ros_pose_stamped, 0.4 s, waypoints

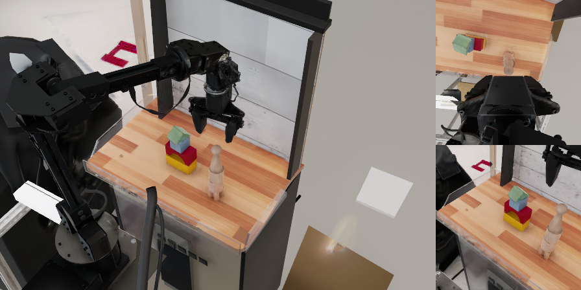R 257 -90 193, -1 0 -100, 13 -99 0, 49. Camera -285 -423 843, 58 35 -74, 52 -85 0
pose: {position: {x: 0.2568, y: -0.0898, z: 0.1927}, orientation: {x: -0.998, y: -0.067, z: 0.004, w: 0.002}}
gripper: {position: 0.0493}

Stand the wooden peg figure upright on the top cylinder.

pose: {position: {x: 0.2565, y: -0.0897, z: 0.1957}, orientation: {x: -0.998, y: -0.065, z: -0.006, w: -0.003}}
gripper: {position: 0.0496}
